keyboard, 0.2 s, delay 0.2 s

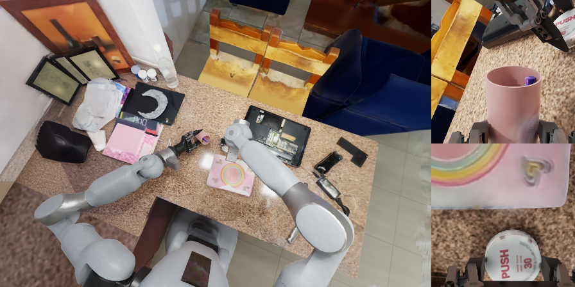R 58 895 206, -9 99 11, -96 -11 25, 55. L -70 859 259, 68 42 60, 10 76 -64, 48. Camera 916, 0 97 24, 100 0 0

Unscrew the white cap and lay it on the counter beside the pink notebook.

R> a1 r1 x41 L> x43
